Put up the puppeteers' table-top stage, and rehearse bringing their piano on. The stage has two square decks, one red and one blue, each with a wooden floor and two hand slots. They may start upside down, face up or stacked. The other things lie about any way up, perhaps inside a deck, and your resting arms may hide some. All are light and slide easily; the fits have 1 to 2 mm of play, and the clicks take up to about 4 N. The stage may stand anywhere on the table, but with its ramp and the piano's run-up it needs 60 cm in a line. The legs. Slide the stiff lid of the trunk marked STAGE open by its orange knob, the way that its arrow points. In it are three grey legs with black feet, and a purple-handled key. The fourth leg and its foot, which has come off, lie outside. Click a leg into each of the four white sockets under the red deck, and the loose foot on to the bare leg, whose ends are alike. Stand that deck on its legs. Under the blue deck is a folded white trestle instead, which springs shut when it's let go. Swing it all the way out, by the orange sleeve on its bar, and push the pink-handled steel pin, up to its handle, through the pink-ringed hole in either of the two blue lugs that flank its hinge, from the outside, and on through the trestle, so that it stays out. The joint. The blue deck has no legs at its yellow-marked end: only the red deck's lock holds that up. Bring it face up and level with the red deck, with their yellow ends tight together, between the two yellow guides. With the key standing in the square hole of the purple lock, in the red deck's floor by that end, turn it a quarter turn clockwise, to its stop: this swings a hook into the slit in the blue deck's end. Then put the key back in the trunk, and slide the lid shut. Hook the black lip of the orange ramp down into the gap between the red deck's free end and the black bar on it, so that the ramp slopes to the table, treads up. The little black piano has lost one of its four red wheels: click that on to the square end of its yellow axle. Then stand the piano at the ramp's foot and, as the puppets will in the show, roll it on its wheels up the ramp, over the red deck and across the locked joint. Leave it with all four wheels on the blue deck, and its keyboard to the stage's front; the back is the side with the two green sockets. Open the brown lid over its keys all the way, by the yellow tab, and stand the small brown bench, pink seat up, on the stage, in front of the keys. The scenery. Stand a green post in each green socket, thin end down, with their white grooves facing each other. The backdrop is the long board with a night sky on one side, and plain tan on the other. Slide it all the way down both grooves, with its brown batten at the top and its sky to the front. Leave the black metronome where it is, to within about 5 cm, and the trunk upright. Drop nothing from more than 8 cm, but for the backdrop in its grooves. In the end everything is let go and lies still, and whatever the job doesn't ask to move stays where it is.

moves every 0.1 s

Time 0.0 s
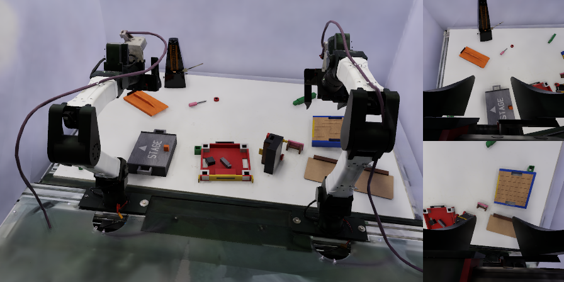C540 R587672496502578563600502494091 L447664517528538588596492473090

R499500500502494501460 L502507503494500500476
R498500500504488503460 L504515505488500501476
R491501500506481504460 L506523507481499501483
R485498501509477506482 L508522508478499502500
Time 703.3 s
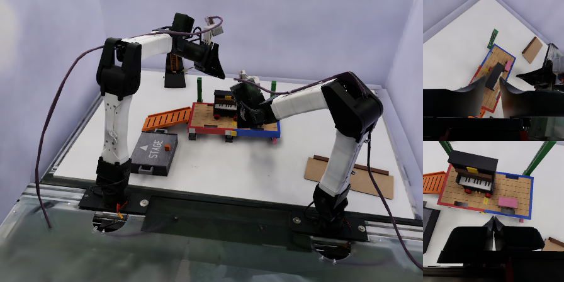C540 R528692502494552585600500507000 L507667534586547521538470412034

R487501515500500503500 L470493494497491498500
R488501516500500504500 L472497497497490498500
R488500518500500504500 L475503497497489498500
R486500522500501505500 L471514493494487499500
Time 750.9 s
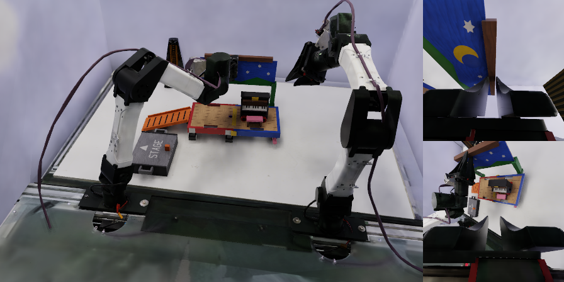C540 R560651498451559564581559507028 L518658547510502599500400502016

hold
hold
hold
hold
hold
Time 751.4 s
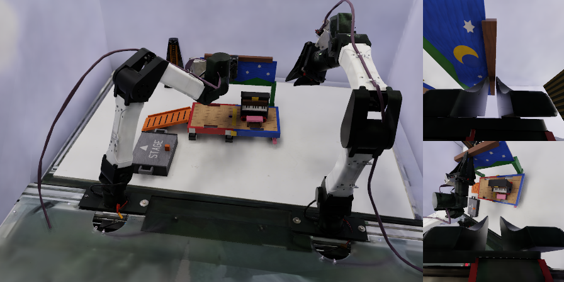C540 R560651498451559564581559507028 L518659547510502600500400502016

hold
hold
L500507500
L500515500
L500523500
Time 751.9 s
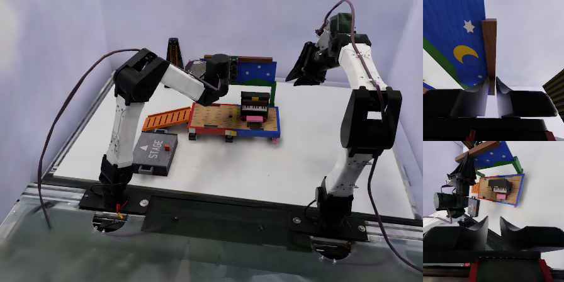C540 R560651498451559564581559507028 L517661547509501600500400502016

L500527500
L500524500
L500518500
L500511500
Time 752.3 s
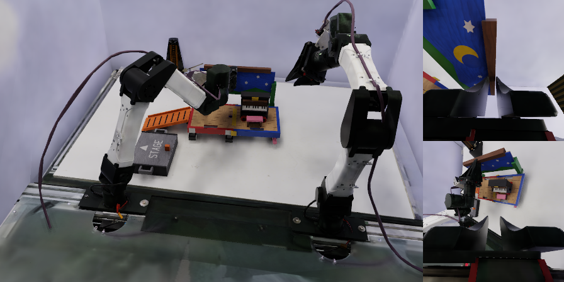C540 R560651498451559564581559507028 L517670547509503600501400503016

L500509500
L500507500
L500507500
L500508500
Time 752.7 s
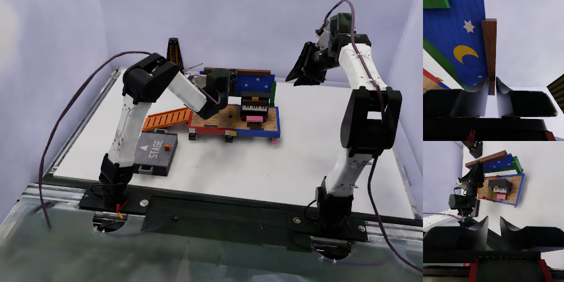C540 R560651498451559564581559507028 L517672547509502600500400502016

L500508500
L500509500
L500508500
L500505500
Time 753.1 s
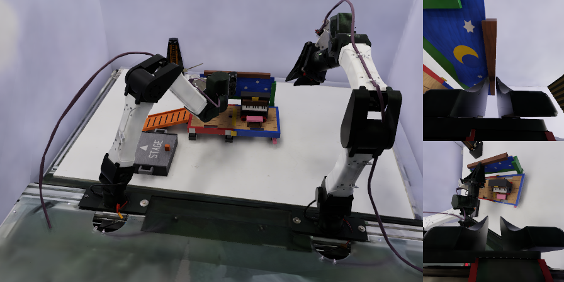C540 R560651498451559564581559507028 L517675547509502600500400502016

L500502500
hold
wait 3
L500502500
L501503500
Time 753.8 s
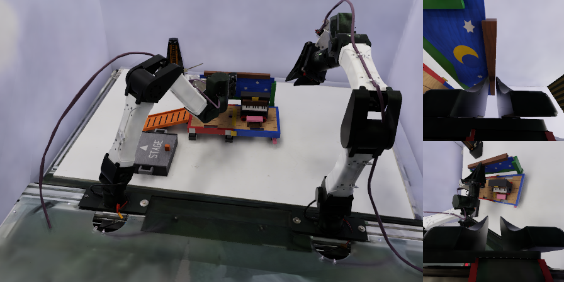C540 R560651498451559564581559507028 L517675547509502600500400502016

L501504500
L501505500
L501506500
L501505500
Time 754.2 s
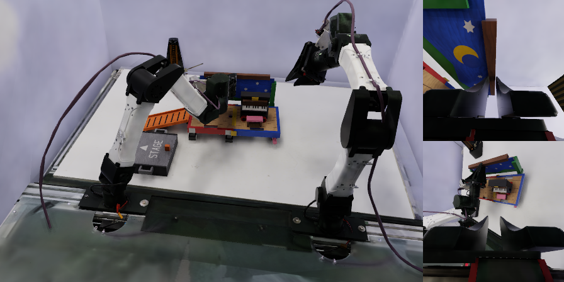C540 R560651498451559564581559507028 L517676547509502600500400502016

L501503500
L501502500
hold
hold
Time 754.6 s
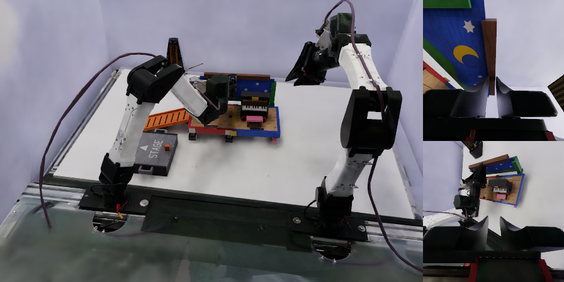C540 R560651498451559564581559507028 L517677547509501600499400501016

hold
hold
hold
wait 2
L500500500500500501515
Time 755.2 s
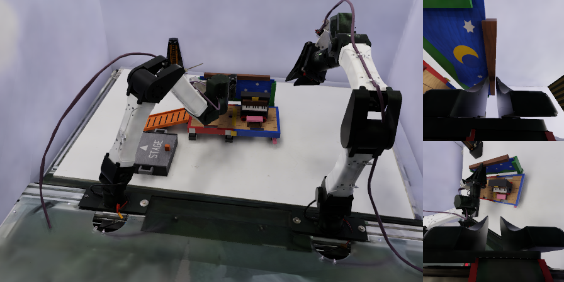C540 R560651498451559564581559507028 L517677547509502600500400502016

L500500500500500501515
L500500500500500501514
hold
L500503500
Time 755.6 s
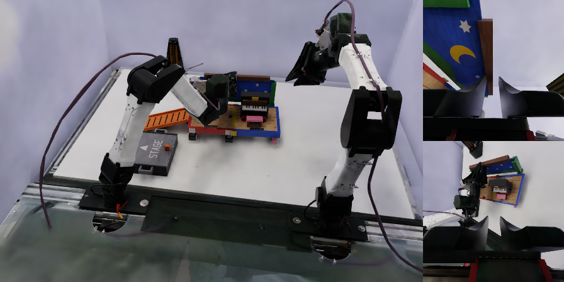C540 R560651498451559564581559507028 L517676547509500600498400501029

L500503500
L500503500
L500503495
L499503490499500501500
L498503483
L497499480
L496491484
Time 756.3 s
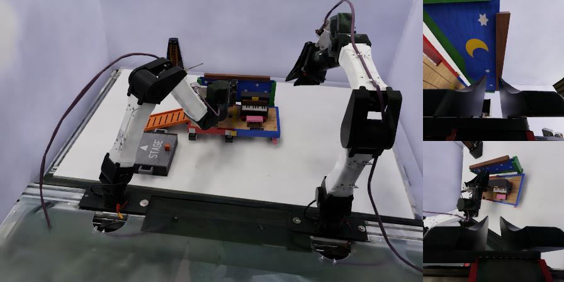C540 R560651498451559564581559507028 L518683542511505599503400505029

L495481486503498496500
L494475488504498495500
L494475488504498495500
L495477489504498495500
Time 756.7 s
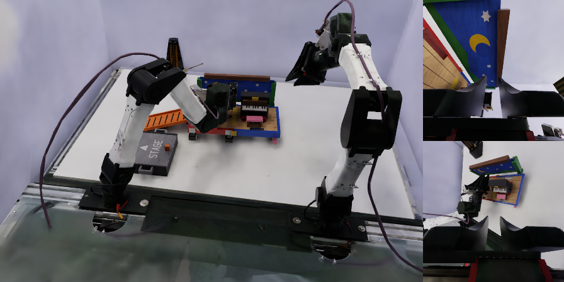C540 R560651498451559564581559507028 L518682539511505599503400505029

L495479489503498495500
L495480490503498496500
L494480489503498496500
L494479493503498495500
